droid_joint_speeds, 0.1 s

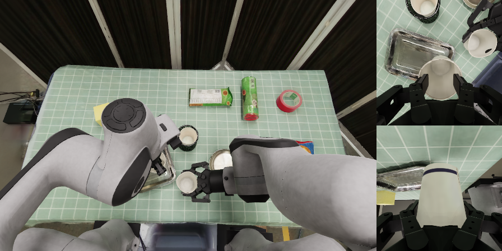R joints 33 -1 -15 -172 98 120 -33, 212 4 113, -7 88 -46, -100 -7 2, 62. L joints -12 -44 -17 -165 -14 120 -12, 262 104 251, -2 0 -100, -77 -64 1, 42. Camera 138 -2 876, 36 1 -93, 6 -100 1

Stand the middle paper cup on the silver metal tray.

[-0.02, 0.24, 0.01, 0.05, 0.14, -0.10, -0.18, 0.27, 0.14, 0.01, -0.04, -0.18, -0.04, 0.19, -0.13, 0.50]
